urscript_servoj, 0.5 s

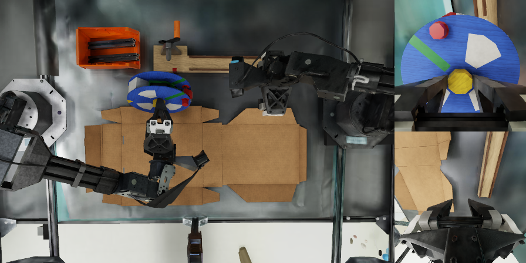R joints -17 -6 36 10 58 -21, 56 -179 99, -12 8 -99, 99 0 -12, 45. L joints -26 25 12 59 96 -34, 13 89 144, 93 0 -35, -35 17 -92, 30. Camera -22 5 864, -3 -1 -100, 0 -100 1
servoj([-0.2910, -0.1025, 0.6303, 0.1663, 1.0083, -0.3703]) # right
rq_move(40) # right
servoj([-0.4462, 0.4296, 0.2133, 1.0265, 1.6828, -0.5953]) # left
rq_move(113) # left

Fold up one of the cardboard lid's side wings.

servoj([-0.1832, -0.0822, 0.7295, 0.2083, 0.9677, -0.3102]) # right
rq_move(37) # right
servoj([-0.4701, 0.3128, 0.2178, 0.8514, 1.6100, -0.4450]) # left
rq_move(255) # left
